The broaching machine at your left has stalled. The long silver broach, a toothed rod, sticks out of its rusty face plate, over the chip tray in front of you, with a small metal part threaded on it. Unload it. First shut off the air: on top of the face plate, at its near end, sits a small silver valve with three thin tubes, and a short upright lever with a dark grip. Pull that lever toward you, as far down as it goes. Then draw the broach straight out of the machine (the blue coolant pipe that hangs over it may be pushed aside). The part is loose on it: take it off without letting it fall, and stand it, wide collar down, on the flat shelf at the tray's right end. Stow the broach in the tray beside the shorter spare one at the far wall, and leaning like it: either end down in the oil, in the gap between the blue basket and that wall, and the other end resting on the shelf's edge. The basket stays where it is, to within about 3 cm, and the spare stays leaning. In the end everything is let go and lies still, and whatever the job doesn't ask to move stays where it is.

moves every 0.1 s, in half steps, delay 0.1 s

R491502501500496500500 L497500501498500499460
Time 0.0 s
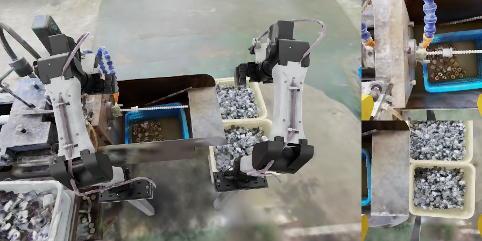C560 R560650380495589545600501509094 L426650371501589545600496506094

R482502503500492500500 L492502504496500501460
R458512507499480502500 L484502509494500500460
R440520510501472504500 L477498513491500501460
R415534514501460504500 L465494518491500503463
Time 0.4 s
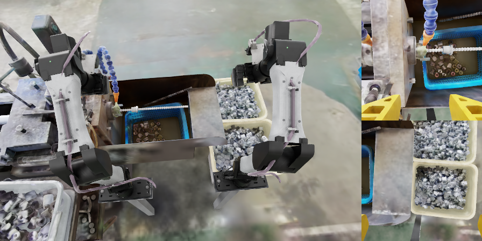C560 R555652380491590543599502517094 L425652372502592539600495506023

R398540515502452507500 L460496520491500503483
R381548515501444509500 L453502522488500504500
R371554514501438511500 L449508521488500504500
R360566515498432512460 L448520516488500504500
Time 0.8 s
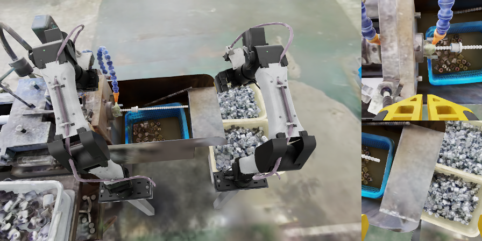C560 R538661383478589539590504543094 L418654375502595531600496508003

R354576515496428511460 L453528509488500504500
R348580513496424511472 L461532497492502504500
R347582510498422512490 L468536489494502504500
R348582506498420512495 L481532468
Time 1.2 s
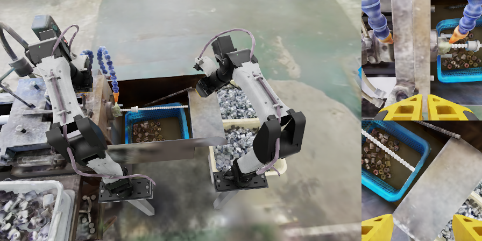C560 R514675387461588526567508574046 L411661376500597524600497509003

R351582505498420512500 L491518451
R359576506497422514500 L499496432
R364566510501424515500 L501484427505502504500
R374546519506430519500 L504488432505502504500
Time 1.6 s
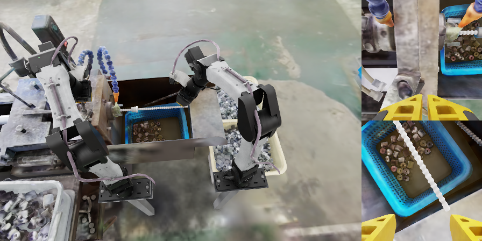C560 R493693387454589502534515593045 L410664367500598522600498509003

R380536519508434520500 L505498434
R398534515508442520500 L507510441
R412534511506450519500 L509512448
R431534504507462517500 L509514459504504499500
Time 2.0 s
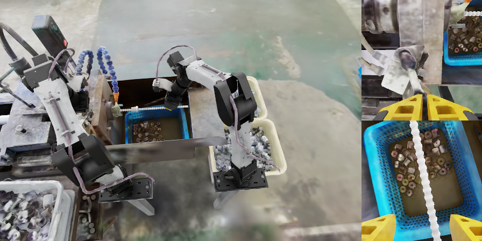C560 R479704389451586487505517598045 L410666356499598521600499510003

R444532504508470515500 L506514468506504500500
R451526501506480513500 L506514477506504500500
R456520500504488512500 L508512484507504498500
R458516499503492511500 L506510487505502497500
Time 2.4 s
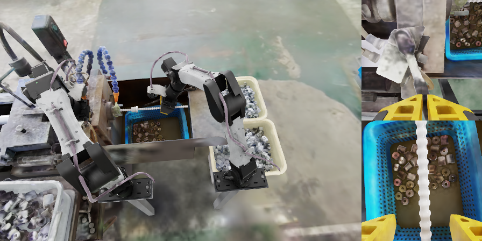C560 R474711389450585484494515599045 L410668353498597523600500509003

R462518494499496508500 L506512487
R470518490496496505500 L506512487
R477518488494498504500 L506512487
R482510492496498505500 L506514487
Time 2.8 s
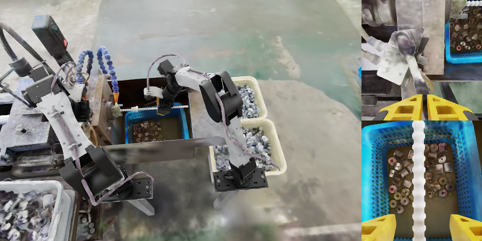C560 R469714389449584485491512599045 L410668353498597526600500508003

R485506493496500505500 L506512487
R488504492494500504500 L506512487495500496500
R489504490495500503500 L506512487495500496500
R489504490495500503500 L506512487495500496500
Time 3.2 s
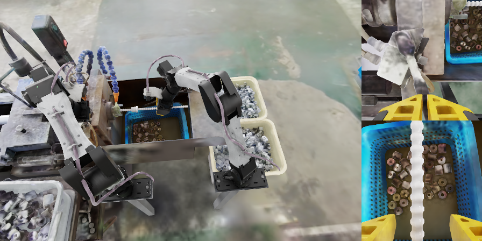C560 R469714390448584485491512599045 L410668353498596526600500508003

R489504490495498503500 L506512487495500496500
R490504492495498503500 L506512487495500496500
R493502496 L506512487495500496500
R496498501 L506512487495500496500
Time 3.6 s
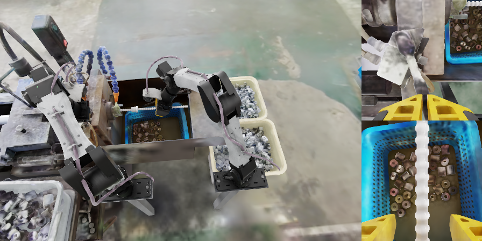C560 R468715388448584483491514599045 L410668353498596526600500508003

R496494501 L506512487495500496500
R497494503 L506512487495500496500
R497494503 L506512487495500496500
R499494504 L506512487495500496500
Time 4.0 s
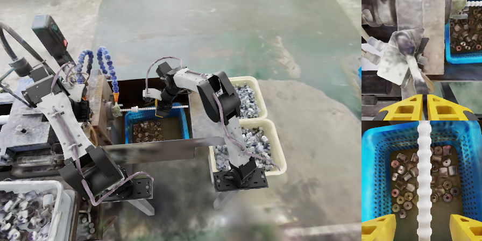C560 R468715388447583483491515598045 L410668353498596526600500508003

R499494504 L506514487495500496500
R499496504 L506512487495500496500
R499496504 L506512487495500496500
R499496504 L506512487495500496500
R499496504 L506512487495500496500
L506512487495500496500
L506512487495500496500
L506512487495500496500
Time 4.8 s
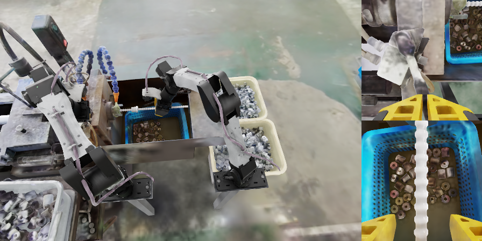C560 R467714389447583483490514599045 L410668353498596526600500508003

L506512487495500496500
R501502498500500500460 L508506488495500496500
R501500498498502499460 L509500491495500496500
R501500498498502499480 L516486495498498493500
